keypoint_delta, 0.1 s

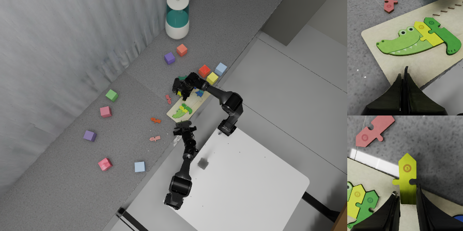R 68 1318 522, -19 98 2, 26 3 96, 20. L 52 1348 327, -23 63 74, 97 5 25, 0. Camera 1365, 0 96 27, 100 0 0

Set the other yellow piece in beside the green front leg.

R519498464501501516511500500 L500501500498502498498502498
